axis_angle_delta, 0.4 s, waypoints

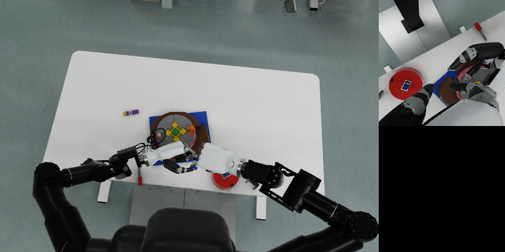R 295 -66 207, -5 28 -96, 47 86 23, 22, tips 12 128 187, 15 171 205, -4 127 155, -24 136 149, -45 144 144. L 300 -36 171, -48 -88 0, 88 -48 1, 9, tips 17 113 198, 13 158 212, 23 124 157, 41 135 149, 59 146 140. Camera 66 -23 1223, 34 1 -94, 9 -100 2

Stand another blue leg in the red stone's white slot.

right position: 0.1 0.0 0.0; rotation: -0.26 0.94 0.22 0.1; gripper: 2.6; thumb: 0.0 0.0 0.0; index: 0.0 -0.1 0.0; little: 0.0 0.0 0.0
left position: -0.2 -2.0 0.0; rotation: -0.80 0.59 -0.09 4.5; gripper: 0.0; thumb: 0.0 0.0 0.0; little: 0.0 0.0 0.0
